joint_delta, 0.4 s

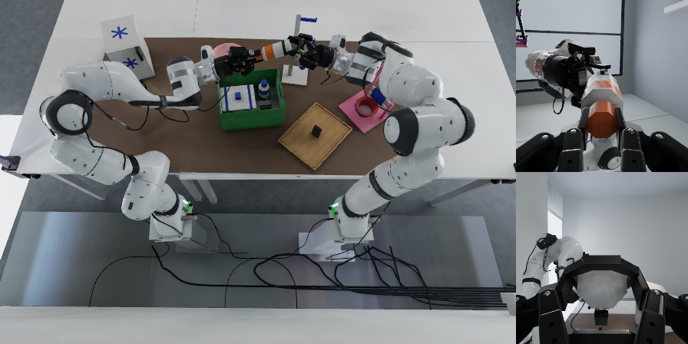R joints 36 -7 -30 -135 109 79 -128, 453 -96 437, -6 91 41, 100 7 -1, 61. L joints -108 -39 74 -137 -103 126 55, 444 16 395, 7 -94 32, 0 33 95, 29. Camera -310 20 1193, 36 -1 -93, 1 -100 1

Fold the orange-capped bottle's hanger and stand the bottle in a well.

R496441515527395612558460 L585518395512571575386471
